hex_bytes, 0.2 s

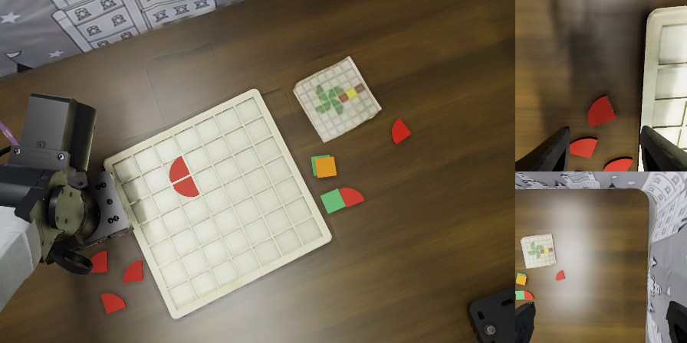R 291 455 241, -17 90 39, 94 3 35, 90. L -194 716 64, -1 100 2, 92 0 38, 47. Camera 757, 0 99 17, 100 0 0

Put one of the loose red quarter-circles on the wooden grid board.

8008008008008008000008018018077FC80A7FD7B8
